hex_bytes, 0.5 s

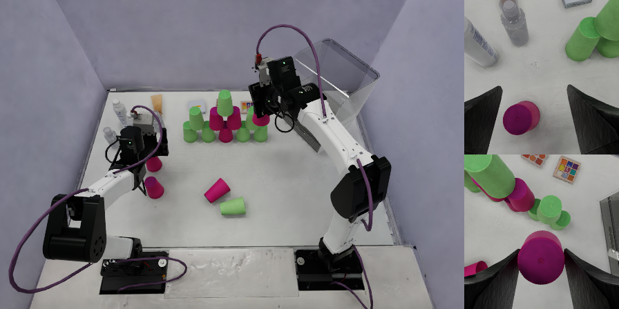R 98 676 598, -32 67 67, 90 0 44, 49. L -274 813 562, 7 40 91, 100 0 -8, 78. Camera 946, 0 85 53, 100 0 0

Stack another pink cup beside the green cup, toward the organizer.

8AD7909C38418047E1ECC72674B7B68797437BB198
